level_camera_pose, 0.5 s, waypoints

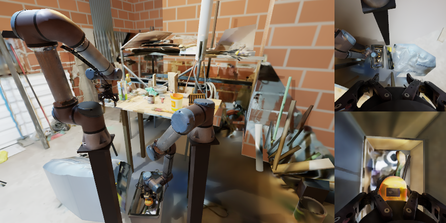R -175 1345 1039, 0 100 0, -100 0 10, 77. L -444 441 1147, 0 100 0, -100 0 10, 87. Camera 1443, 0 39 92, 100 1 0
R456836510500600500400500510077 L389610537500600500400500510087

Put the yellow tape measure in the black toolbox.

R456838510500600500400500510037
